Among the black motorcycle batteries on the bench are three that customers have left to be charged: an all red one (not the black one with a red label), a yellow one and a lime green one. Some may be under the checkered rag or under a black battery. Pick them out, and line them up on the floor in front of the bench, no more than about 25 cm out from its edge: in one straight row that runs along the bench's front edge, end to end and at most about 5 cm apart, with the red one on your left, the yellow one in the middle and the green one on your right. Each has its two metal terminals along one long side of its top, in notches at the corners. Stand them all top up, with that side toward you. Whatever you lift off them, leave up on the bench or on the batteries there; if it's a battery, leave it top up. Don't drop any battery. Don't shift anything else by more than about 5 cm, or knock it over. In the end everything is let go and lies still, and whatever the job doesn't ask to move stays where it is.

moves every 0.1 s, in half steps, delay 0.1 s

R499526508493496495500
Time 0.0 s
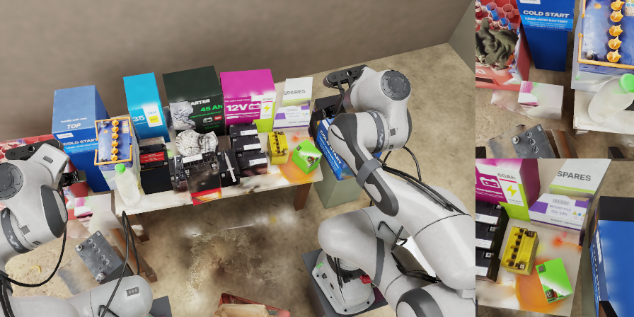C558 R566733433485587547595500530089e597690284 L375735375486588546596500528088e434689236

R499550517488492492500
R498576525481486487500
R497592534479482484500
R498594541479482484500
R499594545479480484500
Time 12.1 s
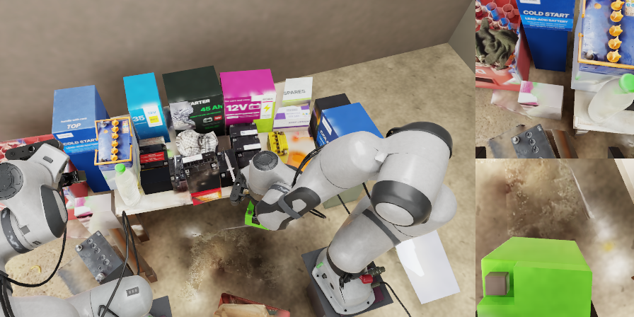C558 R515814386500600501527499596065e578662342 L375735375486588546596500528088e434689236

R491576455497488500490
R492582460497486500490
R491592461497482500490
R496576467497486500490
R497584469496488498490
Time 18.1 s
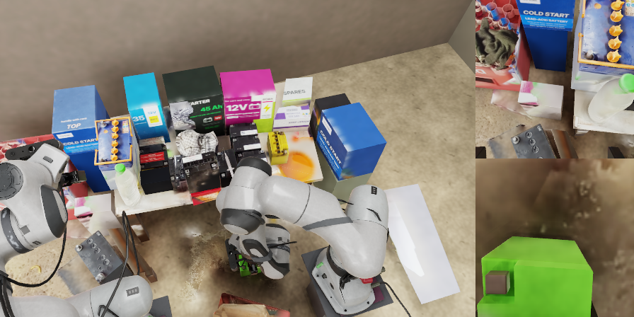C558 R509904370500600499480501598065e503738367 L375735375486588546596500528088e434689236

R504498505
R504498505
R503498503
hold
hold
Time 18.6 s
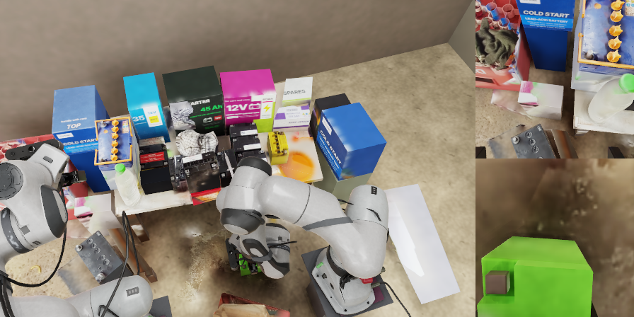C558 R509904371501600500480501598065e503738368 L375735375486588546596500528088e434689236

hold
hold
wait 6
R500502500
R502504499
R502504499500500500525
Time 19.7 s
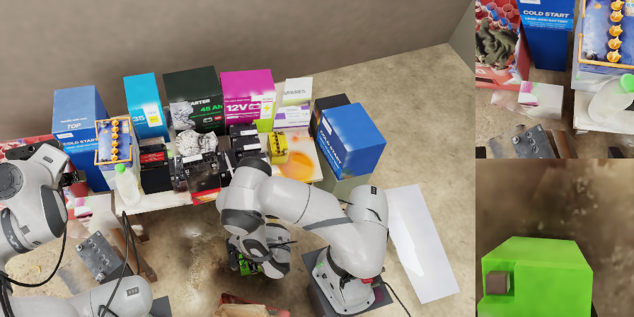C558 R509904371501600500480500598065e502738367 L375735375486588546596500528088e434689236

R502504499500500500525
R500504500500500500525
R502508499500500500517
R506516498500498500508
R509522498
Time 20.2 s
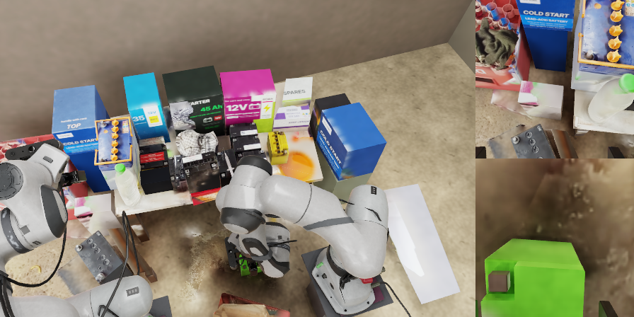C558 R508901371500600500480500598089e503736367 L375735375486588546596500528088e434689236

R507524496
R504522499
R500520500
R494516502
R493510504
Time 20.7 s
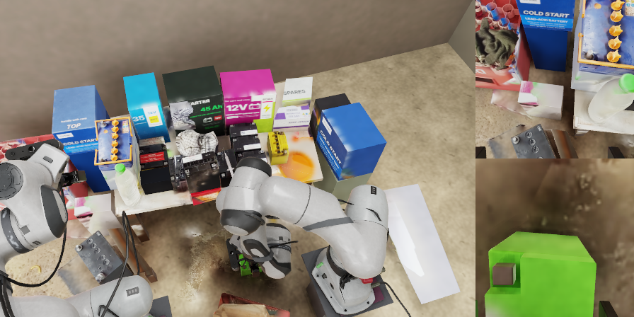C558 R510903370501600500480501598089e502737367 L375735375486588546596500528088e434689236

R493504504
R494468502
R496434501
R500386500
R505342496
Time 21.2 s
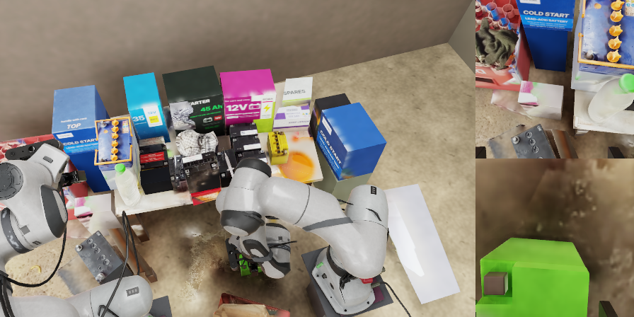C558 R508903371500600500479500598089e503736367 L375735375486588546596500528088e434689236

R508360494
R515344493
R522336492498500494500
R527320495498496491500
R526354497498496491500
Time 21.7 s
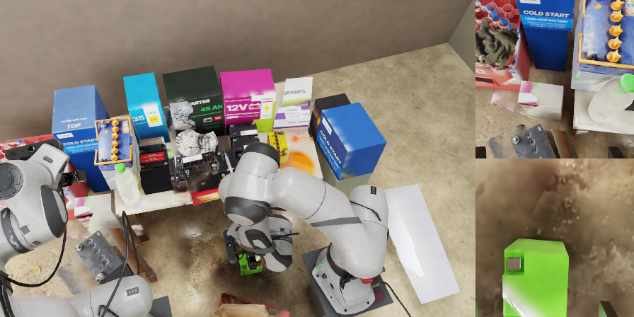C558 R506882372497600500479499598089e507715366 L375735375486588546596500528088e434689236

R528346500498494491500
R532340504499486493500
R534324513498480494500
R533358511499482496500
R536350522499478496500
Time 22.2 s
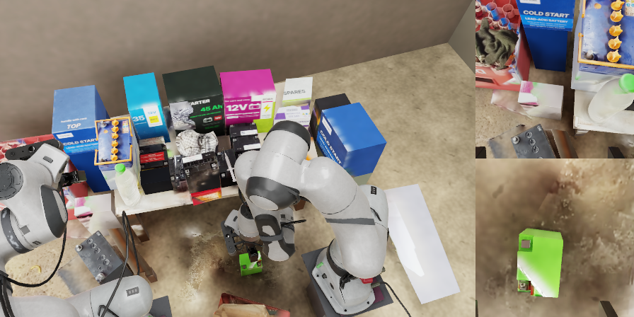C558 R506858373499600500474499596089e523690364 L375735375486588546596500528088e434689236

R540344526499470496500
R542330535499460496500
R538360536500468497500e698396443
R548352548503462497500e690408369
R558344553505456496500
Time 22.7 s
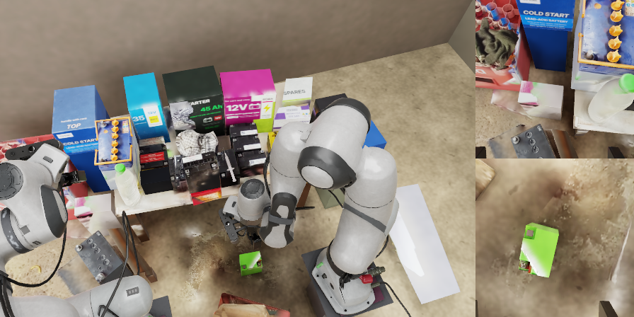C558 R506836376499600498460501592089e551670363 L375735375486588546596500528088e434689236

R559332552505448496500e690448303
R549366537506458498500e655468336
R549364542504456499500
R554370551503452500500
R559374573500446500500
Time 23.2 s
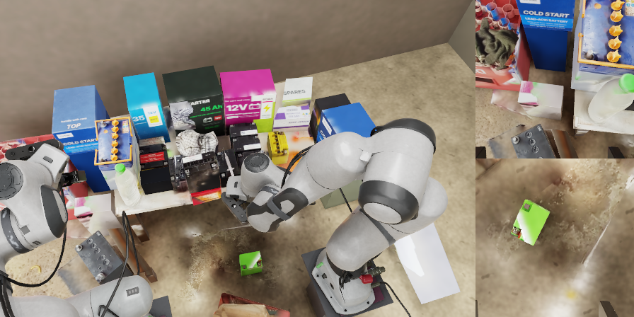C558 R510813386500600500438500579089e575662342 L375735375486588546596500528088e434689236

R558374590500442500500
R553396594499446498500
R550418591499452498500
R545438585497456497500
R537460560497466497500
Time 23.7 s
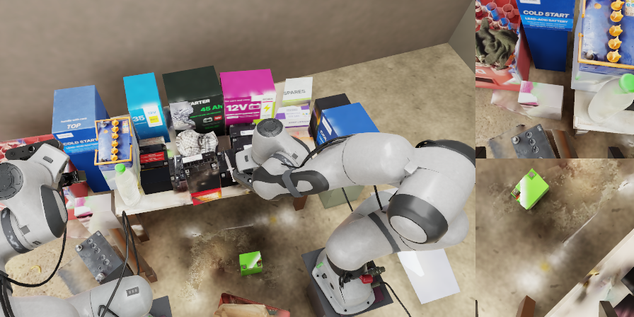C558 R517794403499600501418498557089e588663332 L375735375486588546596500528088e434689236

R536470561496468495500
R537478566496466495500
R539480580496464495500
R535486567496470495500
R535492573495470494500
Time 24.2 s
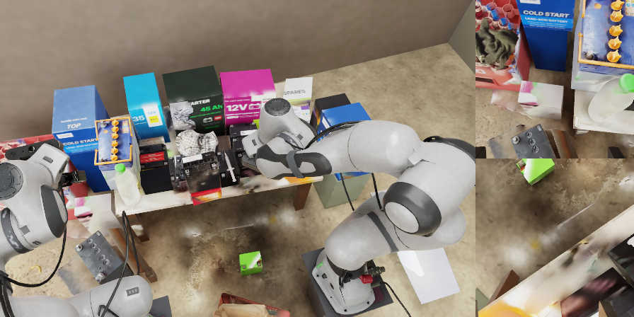C558 R522788416498600503409497541089e588662335 L375735375486588546596500528088e434689236

R535494575493470495500
R537496584493466495500
R532496569493472495500
R532496572493472495500
R532496575493468495500
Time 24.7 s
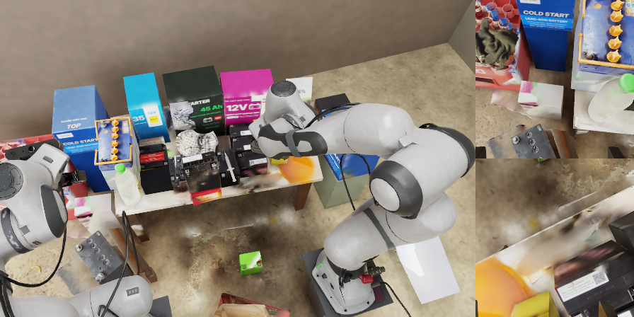C558 R526787431499600503404498526089e584662343 L375735375486588546596500528088e434689236

R536494583495466497500
R532496569495472497500
R534500571493470495500
R530504569493470495500
R528504568493470495500
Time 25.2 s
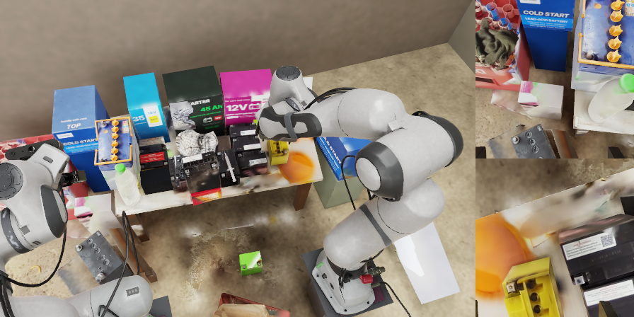C558 R531787445499600503401499511089e580662352 L375735375486588546596500528088e434689236

R525504560495472497500
R520504543493478498500
R516504534493480498500
R513504525493484501500
R511502519493484501500
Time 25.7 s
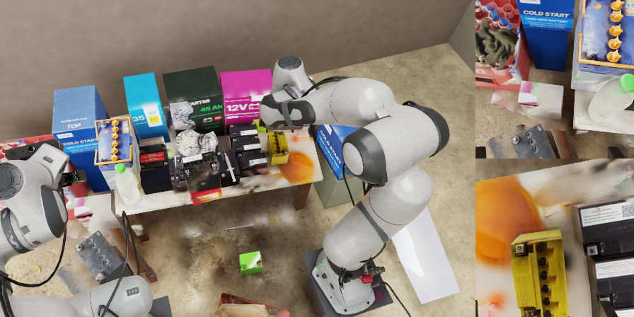C558 R535788457501600503400501499089e576663359 L375735375486588546596500528088e434689236

R510502515493486501500
R506502510491488502500
R505502509491488502500
R505502509493490504500
R504500507493490504500
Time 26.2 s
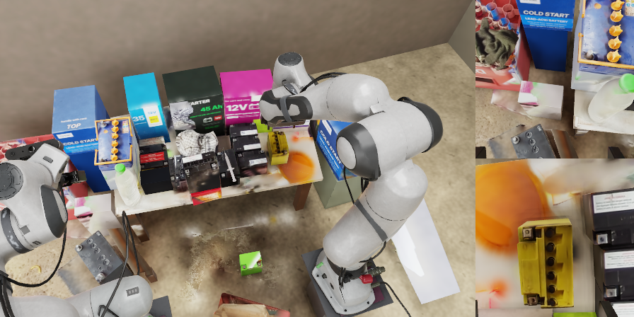C558 R536789461502600504400502493089e574664363 L375735375486588546596500528088e434689236

R503498500493492504500
R499498496493494504500
R498496491491494505500
R499496490491494505500
R498496488491494505500
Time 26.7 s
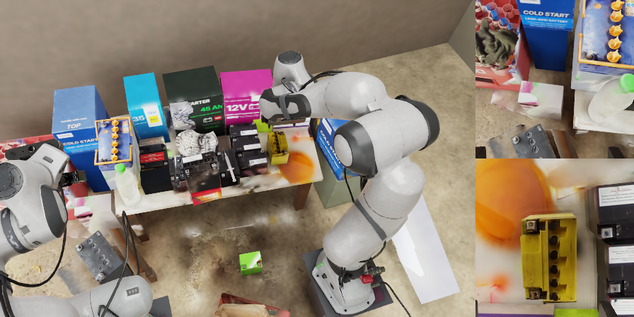C558 R537790463503600504400503492089e573664364 L375735375486588546596500528088e434689236

R498496486491494505500
R497496490494496505500
R496496493495496504500
R498498494
R499498496
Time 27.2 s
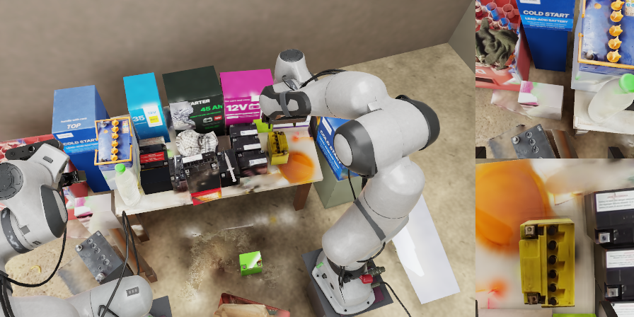C558 R537790462501600501400501492089e573664364 L375735375486588546596500528088e434689236

hold
hold
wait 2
R502528499500496500500
R502558499500498500500
R502558499
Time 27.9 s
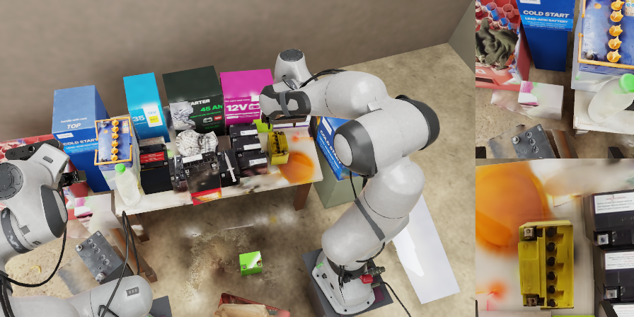C558 R537790461501600500400501492089e572665365 L375735375486588546596500528088e434689236

R500580503
R497592505504500502500
R497598505
R498600507
R498598507506498500500
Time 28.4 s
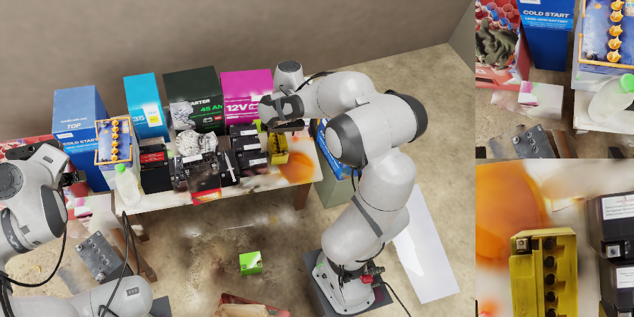C558 R537803461501600498400501494089e569667372 L375735375486588546596500528088e434689236

R499592508506496500500
R498586507506496500500
R498570507506496500500e500524550
R498554507504496502500e509520542
R502534509506498500500
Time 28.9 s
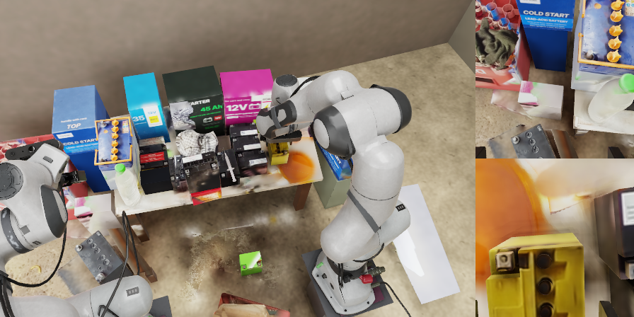C558 R536818460501600497400501493089e565672380 L375735375486588546596500528088e434689236

R505518512507500499500
R502510512507502499460
R498506510507504499460
R498506510507504499460
R501506510507504499460
